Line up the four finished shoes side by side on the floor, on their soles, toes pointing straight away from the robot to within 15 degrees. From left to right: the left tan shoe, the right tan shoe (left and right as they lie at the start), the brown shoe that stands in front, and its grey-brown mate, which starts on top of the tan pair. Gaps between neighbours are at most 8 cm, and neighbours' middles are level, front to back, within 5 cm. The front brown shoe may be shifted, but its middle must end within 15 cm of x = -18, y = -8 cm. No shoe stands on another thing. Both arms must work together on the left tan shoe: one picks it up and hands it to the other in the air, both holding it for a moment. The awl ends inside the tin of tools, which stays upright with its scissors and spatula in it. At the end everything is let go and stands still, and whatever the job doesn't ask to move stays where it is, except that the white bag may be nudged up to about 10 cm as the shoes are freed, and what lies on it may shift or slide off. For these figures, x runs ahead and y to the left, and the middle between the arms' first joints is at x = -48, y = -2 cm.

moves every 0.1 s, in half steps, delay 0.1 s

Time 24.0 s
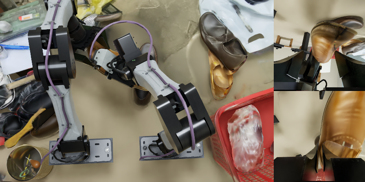C575 R490762329456589514532501595008 L472758347532589469549513586086

L520462505507496488500
L518462505507496488500
L518462505507496488500
L516464505507496490500
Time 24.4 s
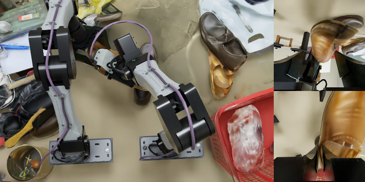C575 R490762329456589514532501595008 L472758348533589469548512587086

L514468503507496490500
L510476501502498494500
L506488496
L502498494
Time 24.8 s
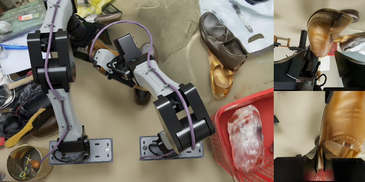C575 R490762329456589514532501595008 L474754349537589474547506588086

L500500492
L500500492
L500500494
L500502496
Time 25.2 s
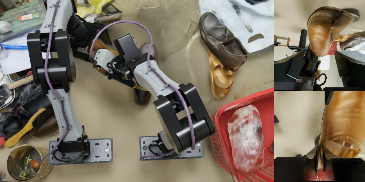C575 R490762329456589514532501595008 L474753348537589473547507588086

hold
hold
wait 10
L512512497
L525524491
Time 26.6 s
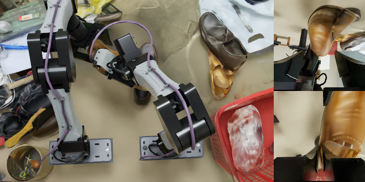C575 R490762329456589514532501595008 L474753348537589472547508588086

L537534484
L539538484504500498500
L530528498508498498500
L526520504512498499500
